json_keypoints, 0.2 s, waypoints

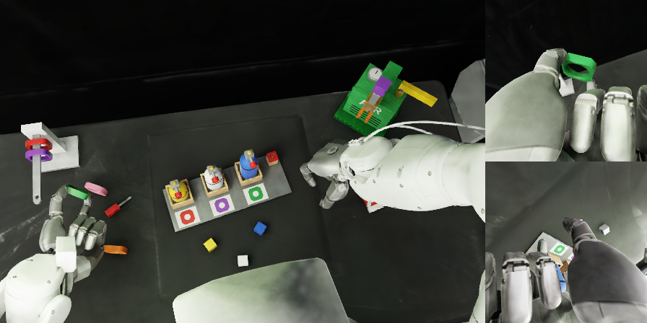R 388 -186 100, -28 0 -96, -95 -14 28, 41, tips -55 -70 201, -52 -119 200, -27 -76 100, -7 -79 93, 14 -82 85. L 444 297 202, 96 -27 8, -4 -39 -92, 51, tips -51 66 198, -50 128 198, -26 77 98, -6 78 94, 16 80 88. Camera 170 25 1028, 32 -6 -94, -18 -98 0
{"right": {"points": [422.0, -186.1, 214.7, 416.7, -181.9, 91.2, 359.2, -190.6, 108.2], "thumb": [-55.0, -69.7, 200.7], "index": [-51.8, -119.1, 200.0], "middle": [-27.4, -76.0, 99.8], "ring": [-7.0, -78.7, 92.6], "little": [13.9, -82.0, 84.5]}, "left": {"points": [328.8, 329.3, 192.8, 442.7, 283.1, 169.3, 445.2, 310.6, 234.6], "thumb": [-51.1, 65.7, 197.8], "index": [-50.3, 128.4, 198.5], "middle": [-25.8, 77.2, 98.4], "ring": [-5.5, 78.3, 94.0], "little": [15.9, 80.5, 88.2]}}

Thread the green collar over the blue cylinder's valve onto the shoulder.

{"right": {"points": [421.8, -186.5, 214.8, 416.9, -182.4, 91.1, 358.4, -191.3, 108.5], "thumb": [-55.0, -70.2, 200.6], "index": [-51.3, -117.9, 199.7], "little": [13.9, -81.9, 84.6]}, "left": {"points": [364.3, 308.4, 210.0, 465.4, 242.5, 213.4, 464.2, 247.1, 238.7], "thumb": [-51.2, 65.6, 197.8], "middle": [-25.8, 77.2, 98.5], "little": [15.9, 80.4, 88.2]}}
